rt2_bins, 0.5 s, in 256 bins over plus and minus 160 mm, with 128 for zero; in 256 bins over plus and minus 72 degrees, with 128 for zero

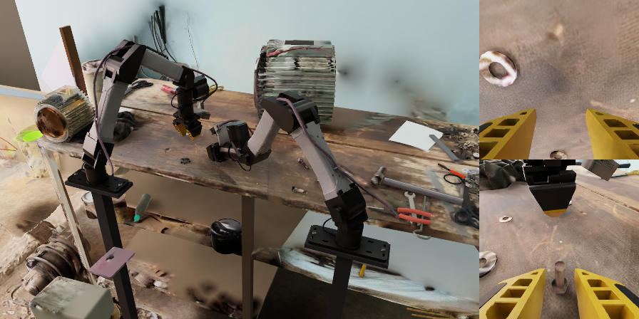R 299 120 31, 48 81 -33, 86 -50 1, 27. L 364 260 28, 3 0 -100, -36 -93 -1, 48. Camera -809 -422 735, 79 32 -52, 37 -93 -1

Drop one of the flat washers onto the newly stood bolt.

0 115 105 142 123 131 120 180 142 140 142 128 128 133 127
